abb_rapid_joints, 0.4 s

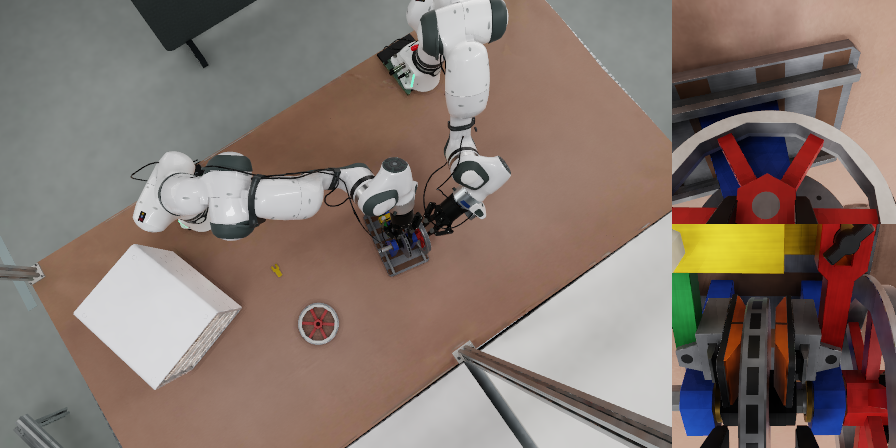R joints 34 41 27 -87 -57 126 -83, 510 39 157, 48 -8 -88, 18 98 1, 36. L joints -54 28 27 -117 -92 133 -30, 533 120 120, 9 -73 -68, 94 -16 29, 31. Camera 547 -258 1466, -16 9 -98, 56 83 -1
T_ROB_R: MoveAbsJ [33.8,40.6,26.7,-86.7,-56.5,125.6,-83.0], vmax, fine, tool0;
T_ROB_R: g_MoveTo 36.2;
T_ROB_L: MoveAbsJ [-53.9,28.4,26.5,-117.2,-91.6,133.3,-30.4], vmax, fine, tool0;
T_ROB_L: g_MoveTo 30.8;

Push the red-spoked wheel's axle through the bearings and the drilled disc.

T_ROB_R: g_MoveTo 64.3;
T_ROB_L: MoveAbsJ [-53.5,29.1,26.7,-116.0,-89.5,131.6,-33.2], vmax, fine, tool0;
T_ROB_L: g_MoveTo 0.4;
